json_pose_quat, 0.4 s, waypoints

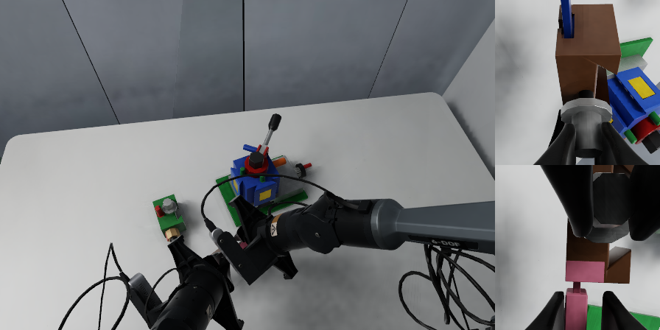R 241 26 102, 27 47 -84, 70 50 50, 22. L 197 71 136, 65 -30 -70, 74 47 49, 17. Camera 10 48 710, 55 -8 -83, -14 -99 0
{"right": {"position": [0.241, 0.026, 0.102], "rotation": [0.020, 0.413, 0.866, 0.282], "gripper": 0.022}, "left": {"position": [0.197, 0.071, 0.136], "rotation": [0.382, 0.511, 0.768, 0.062], "gripper": 0.017}}

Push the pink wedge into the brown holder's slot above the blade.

{"right": {"position": [0.248, 0.012, 0.101], "rotation": [0.021, 0.426, 0.861, 0.276]}, "left": {"position": [0.197, 0.074, 0.133], "rotation": [0.375, 0.510, 0.771, 0.067], "gripper": 0.000}}
